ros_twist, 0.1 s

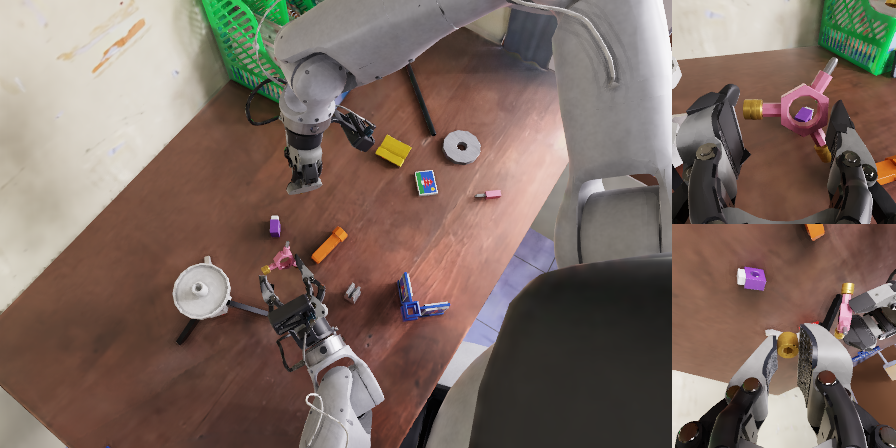R 404 -322 191, 1 30 -96, -65 73 22, 15. L 396 -185 119, 76 -64 9, -65 -76 7, 59. Camera 229 -14 903, 12 -34 -93, -94 -34 0

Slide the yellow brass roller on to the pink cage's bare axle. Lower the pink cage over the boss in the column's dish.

right_twist: {linear: {x: -0.010, y: 0.137, z: -0.057}, angular: {x: 0.51, y: -0.09, z: 0.09}}
right_gripper: {position: 0.000}
left_twist: {linear: {x: 0.000, y: 0.000, z: 0.000}, angular: {x: 0.00, y: 0.00, z: 0.00}}
left_gripper: {position: 0.019}
